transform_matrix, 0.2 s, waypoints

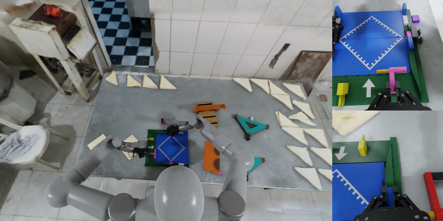R 499 38 27, 3 75 -66, 100 -4 0, 12. L 337 158 62, -3 -75 -66, -100 3 2, 9. Camera 14 45 1227, 49 -1 -87, -1 -100 0
right matrix: 0.021 0.999 0.031 0.499 0.656 -0.037 0.754 0.038 0.754 0.005 -0.656 0.027; gripper: 0.012
left matrix: -0.006 -0.999 -0.031 0.337 -0.661 0.028 -0.750 0.158 0.750 0.016 -0.661 0.062; gripper: 0.009

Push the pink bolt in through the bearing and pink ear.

right matrix: 0.021 0.999 0.031 0.499 0.656 -0.037 0.754 0.038 0.755 0.004 -0.656 0.027; gripper: 0.000
left matrix: -0.028 -0.999 -0.018 0.294 -0.834 0.033 -0.551 0.111 0.552 -0.001 -0.834 0.084; gripper: 0.000
